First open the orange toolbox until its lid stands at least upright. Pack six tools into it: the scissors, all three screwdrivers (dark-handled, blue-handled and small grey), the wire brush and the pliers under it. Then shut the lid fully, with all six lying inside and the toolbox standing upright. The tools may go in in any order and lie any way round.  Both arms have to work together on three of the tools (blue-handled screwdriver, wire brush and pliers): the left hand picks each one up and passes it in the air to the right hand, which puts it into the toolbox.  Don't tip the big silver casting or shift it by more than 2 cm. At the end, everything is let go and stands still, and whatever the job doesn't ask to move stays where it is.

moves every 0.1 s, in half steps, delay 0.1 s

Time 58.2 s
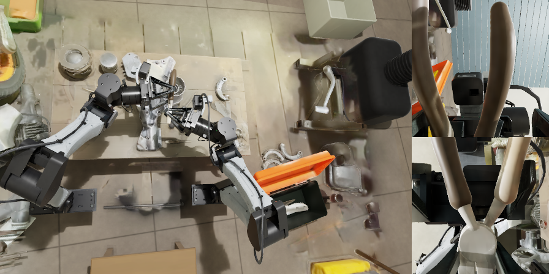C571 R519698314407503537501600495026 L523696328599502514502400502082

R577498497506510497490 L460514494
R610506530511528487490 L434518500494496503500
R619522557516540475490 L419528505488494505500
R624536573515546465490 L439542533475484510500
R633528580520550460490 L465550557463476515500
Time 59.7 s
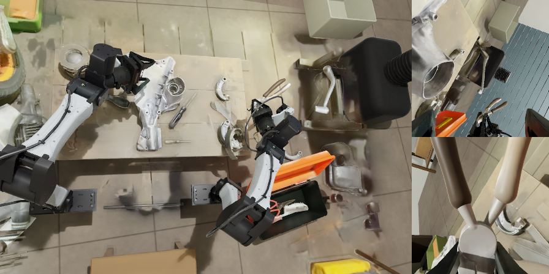C571 R608715332493549587551577461026 L504706351572551547521419555070

R650524421470524451490 L455572530470458545500
R641526408466522455490 L450570524472460548500
R628526393461518460490 L442564515473462550495
R619526382457516464490 L437560508473464552495
R602524369455512470490 L432552502475466554495
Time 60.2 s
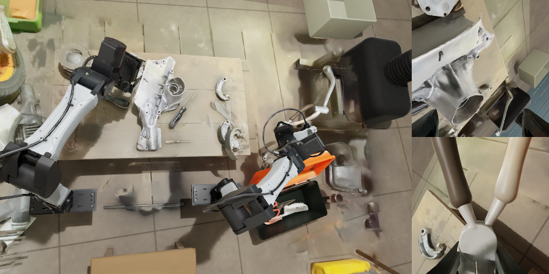C571 R637723311523568569554551433026 L494711351543577547529439574065

R591522360452510474490 L428548495477468556500
R574520350451506482490 L424544491479472558500
R560520345451504488490 L423542487478474560500
R541522339452500496490 L423544485478478562500
R529522338454498500490 L425544483476480562500
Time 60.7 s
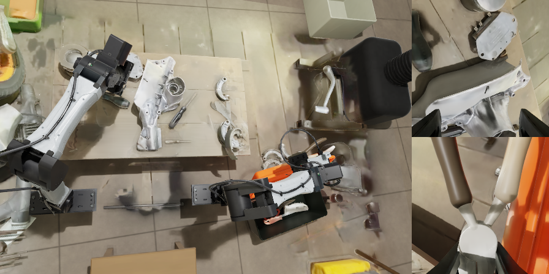C571 R651728278533585540546522414026 L481712345508592537534462586062

R515530337457496506490 L433566486472484560495
R507538338461494513490 L441586491471488558495
R502560346466496517490 L458616496470492545500
R501578354472496518490 L474632498469494535500
R505606378482500516490 L481628492470496525500
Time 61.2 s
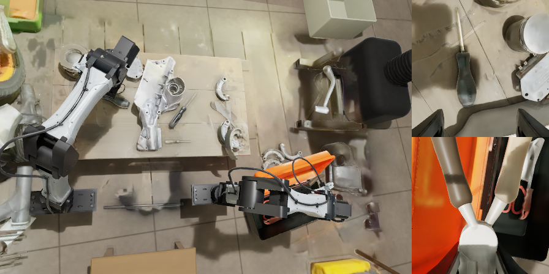C571 R653737244525596515540504409026 L472723343480596521537487592058

R513626397491504511490 L483624486470496521500
R503652428499508510490 L483594484478496518500
R482674450505512514490 L485568487485496515500
R463666470509512517490 L485552489487496513500
R453648482511514515490 L485548489489498513500
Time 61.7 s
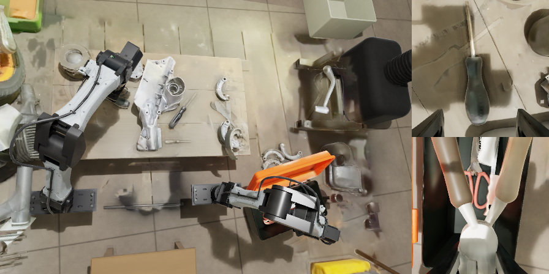C571 R661765224526596505534496406026 L471733342477596514538496593058

R454592498511510511490 L485548489489496513500
R461550511511506509490 L485548489489496513500
R470524517509502507490 L489540491489498511500
R476518516510502505490 L493524493493498507500
R474518518510502505490 L494508495
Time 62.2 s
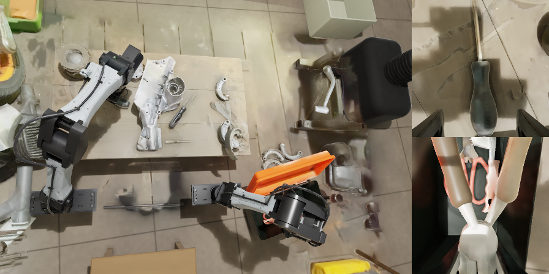C571 R658774222524597505531497405026 L470738341472596510537501593058

R474518518510502505490 L496500498
R478516516510502505490
R487510513508502503490
R493506509506502501490
R495504506
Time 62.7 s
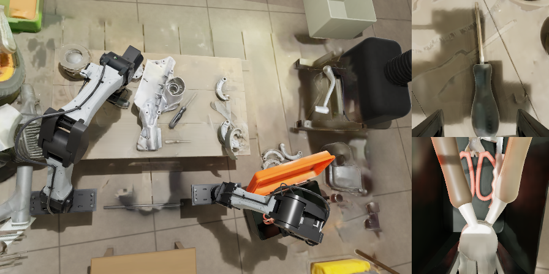C571 R655776223522597507531500405026 L470739341471595509536502593058

hold
hold
hold
hold
R497538508508500503490 L508530501500496500500
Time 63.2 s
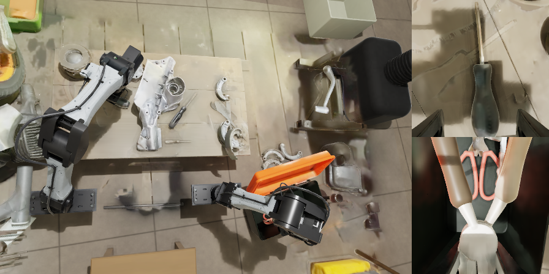C571 R655776224522597509530502405026 L470739341471595509536502593058

R494576518515500507490 L514560499500492500500
R485610529525500512490 L516590495498490500500
R485618535529498513490 L515604491496490502500
R495614532529498509490 L509590491498492502500
R505610529530498505490 L505572492498494500500
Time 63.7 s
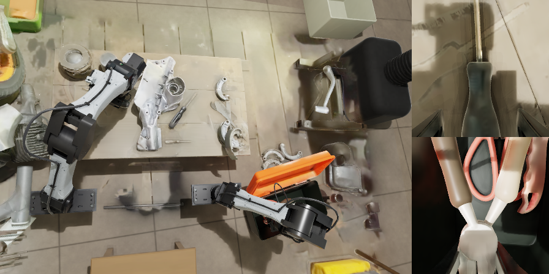C571 R650799229512597523528519406026 L472754341470595508532502595058

R516590520524498500490 L503548494
R517574514518498498490 L502532496
R519552508511498495490 L502520496
R522540502505496492490 L502512496
R518520500503496494515 L502508496
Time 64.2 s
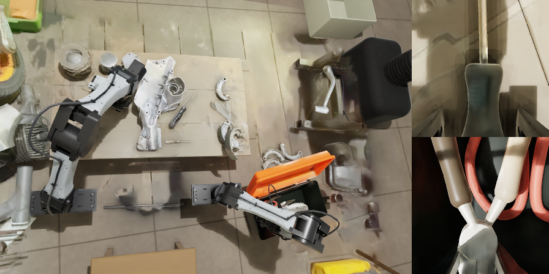C571 R650815232511593534526530408026 L472760341470595507530502595058

R512510497500496496515 L502508498
R506506497498496498513 L504508498
R504506496 L504508498
R502506496 L502508498
R500506498 L502508498
